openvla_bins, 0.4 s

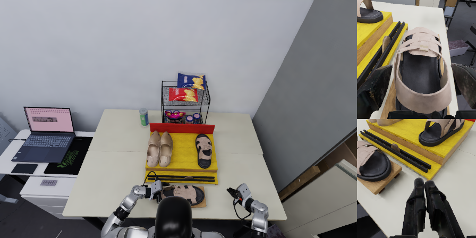R 270 372 929, -57 -21 80, 79 -43 45, 0. L -47 388 941, 91 16 37, 16 70 -70, 83. Camera 1065, 3 -67 -74

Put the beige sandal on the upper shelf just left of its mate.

128 128 128 128 128 128 0 128 128 128 128 128 128 255
